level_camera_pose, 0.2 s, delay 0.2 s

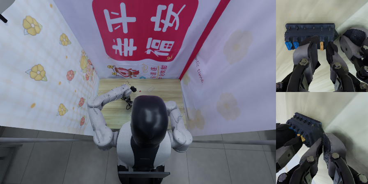R -100 1287 406, -40 68 62, 39 73 -56, 0. L -123 1254 439, -1 100 1, 65 2 -76, 11. Camera 1303, -1 92 38, 100 1 0
R475822352460568562539573444000 L469814360499600501565502424011

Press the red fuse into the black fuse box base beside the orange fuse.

R485812360456571555565567465000 L474802370534594508568482429007
